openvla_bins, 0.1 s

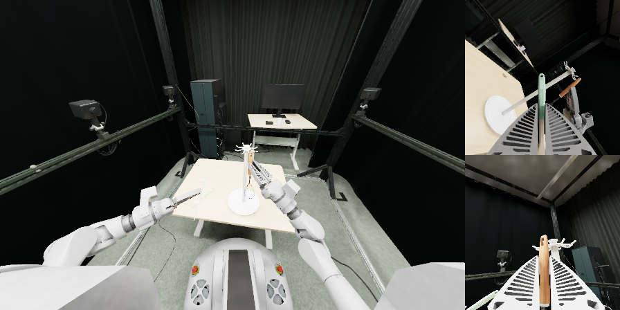R 92 44 603, -60 -73 32, 71 -31 64, 19. L -157 166 591, 81 -28 52, 35 -48 -81, 11. Base. Camera 732, -1 -84 -54

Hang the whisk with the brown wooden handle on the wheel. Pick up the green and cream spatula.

127 128 128 128 128 128 0 128 128 128 128 128 128 0 128 128 128
